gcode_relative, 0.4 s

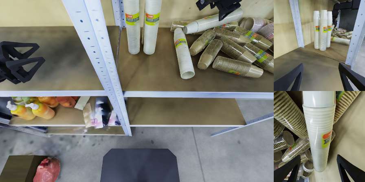R 762 -315 125, 31 -26 -92, 92 31 22, 68. L 497 326 144, 57 -82 1, -82 -57 0, 68. Base. Camera 217 23 406, 49 0 -87, 0 -100 0

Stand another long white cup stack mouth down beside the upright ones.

T1 G91 G1 X11.6 Y-1.0 Z-2.8 A-0.4 B-1.4 C0.7 S68.7
T2 G91 G1 X0.0 Y0.0 Z0.0 A0.0 B0.0 C0.0 S68.2
